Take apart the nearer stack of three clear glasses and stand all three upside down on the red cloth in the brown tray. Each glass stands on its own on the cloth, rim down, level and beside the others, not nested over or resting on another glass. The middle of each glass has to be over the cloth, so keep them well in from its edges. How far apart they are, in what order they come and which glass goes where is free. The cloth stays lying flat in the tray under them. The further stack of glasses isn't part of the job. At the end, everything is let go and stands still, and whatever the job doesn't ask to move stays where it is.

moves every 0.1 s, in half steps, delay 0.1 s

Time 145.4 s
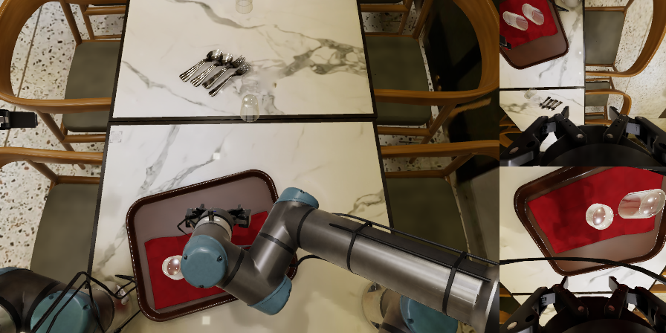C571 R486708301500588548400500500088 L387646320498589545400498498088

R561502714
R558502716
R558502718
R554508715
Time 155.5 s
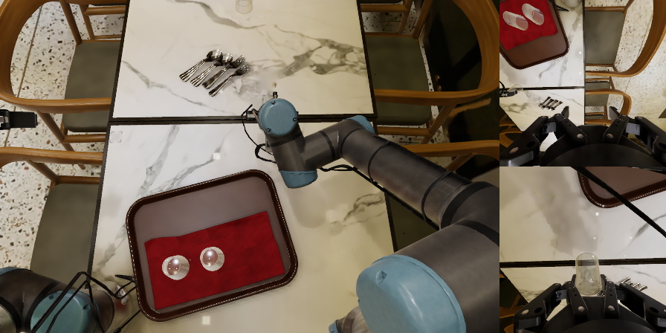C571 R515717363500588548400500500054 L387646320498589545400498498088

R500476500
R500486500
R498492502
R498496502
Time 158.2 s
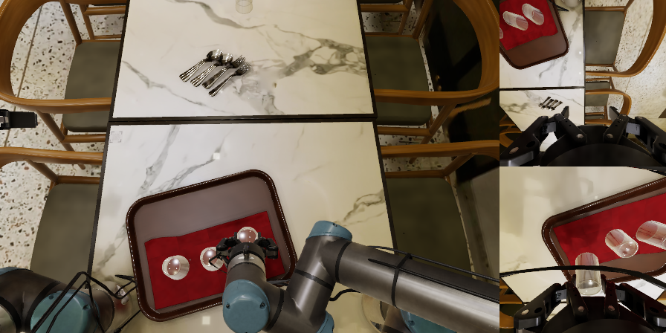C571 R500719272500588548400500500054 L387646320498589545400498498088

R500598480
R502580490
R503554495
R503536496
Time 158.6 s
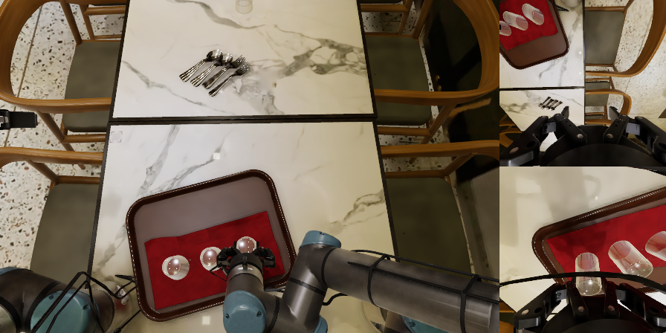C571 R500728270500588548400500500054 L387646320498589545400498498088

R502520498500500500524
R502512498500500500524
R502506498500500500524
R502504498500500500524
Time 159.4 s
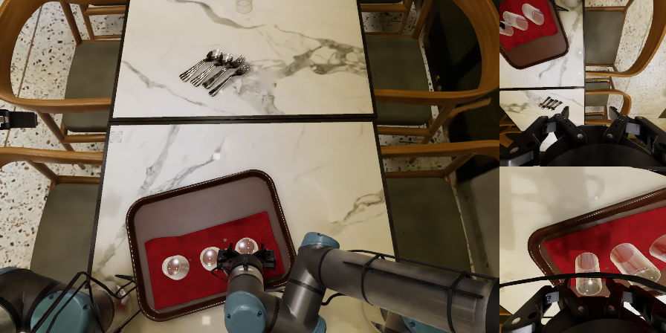C571 R500730270500588548400500500078 L387646320498589545400498498088

R502504498
R502504498
hold
hold
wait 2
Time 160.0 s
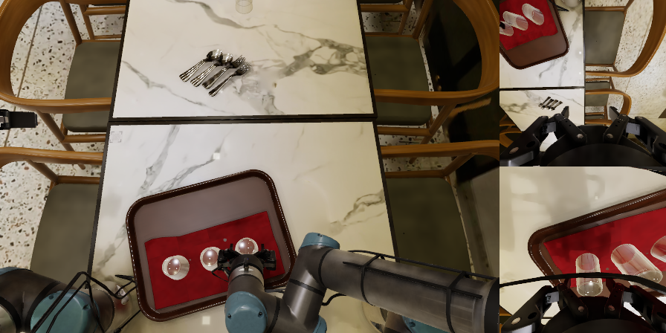C571 R500730269500588548400500500078 L387646320498589545400498498088

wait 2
R500476502
R500454502
R500414502
R499382504
R502354519
R508334532
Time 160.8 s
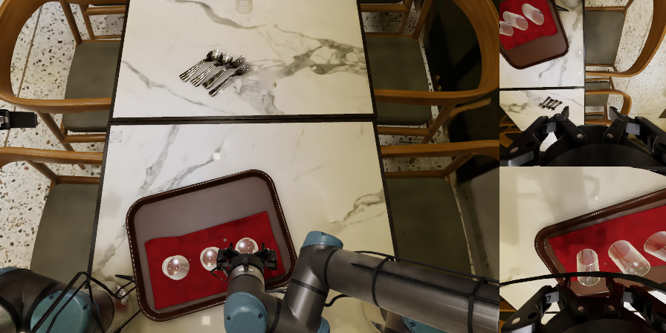C571 R500718270500588548400500500078 L387646320498589545400498498088

R516334554500500500508
R522340572500500500508
R525362580500500500510
R526380583500500500510
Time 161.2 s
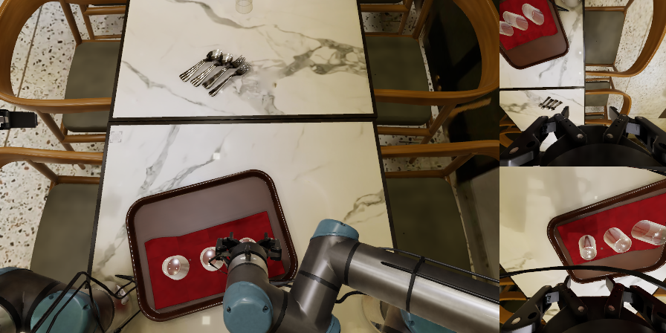C571 R502701276500588548400500500083 L387646320498589545400498498088

R524404574500500500505
R519422565
R513448546
R508466530
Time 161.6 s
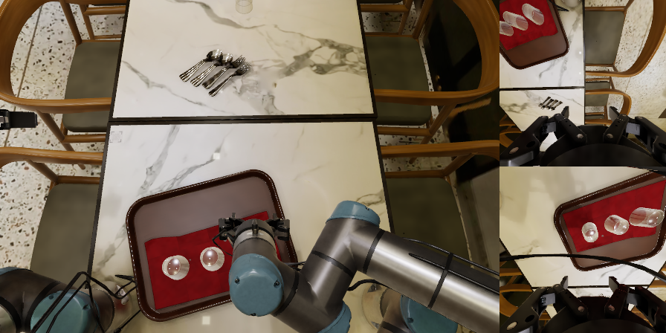C571 R504690285500588548400500500088 L387646320498589545400498498088

R505480517
R502488509
R501492506
R500496502
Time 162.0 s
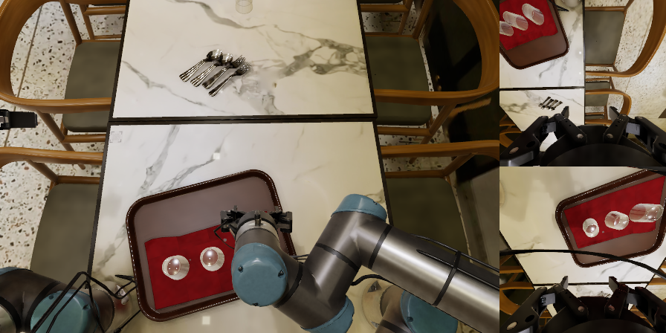C571 R505688287500588548400500500088 L387646320498589545400498498088

hold
hold
hold
hold
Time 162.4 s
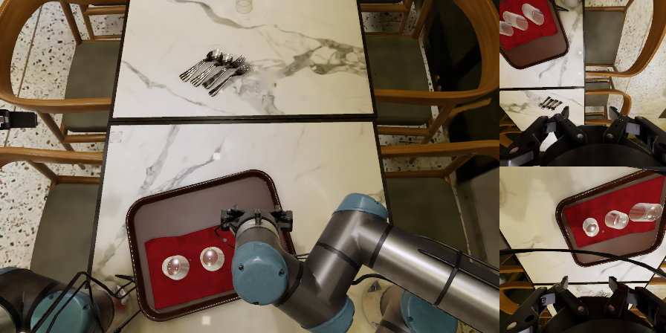C571 R505688287500588548400500500088 L387646320498589545400498498088

hold
hold
hold
hold
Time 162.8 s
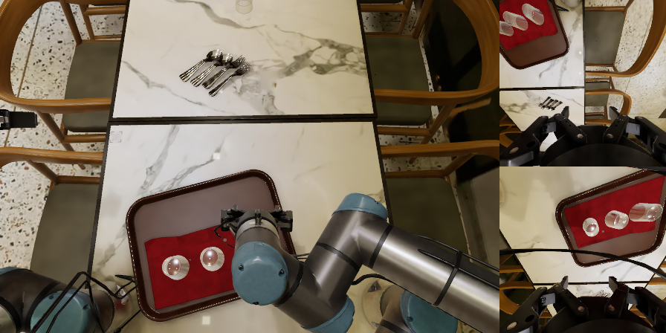C571 R505688287500588548400500500088 L387646320498589545400498498088

hold
hold
hold
hold
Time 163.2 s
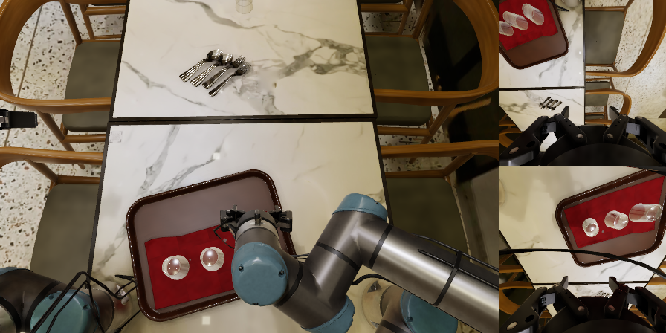C571 R505688287500588548400500500088 L387646320498589545400498498088

hold
hold
hold
hold
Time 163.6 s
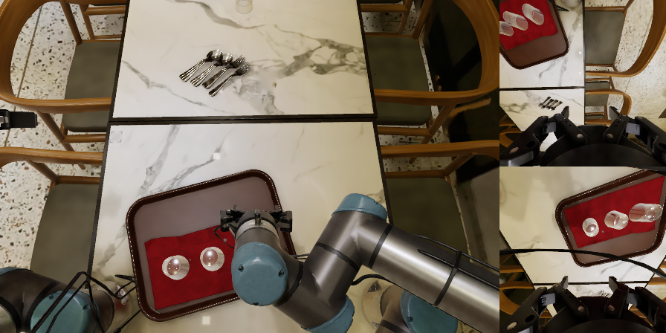C571 R505688287500588548400500500088 L387646320498589545400498498088

done
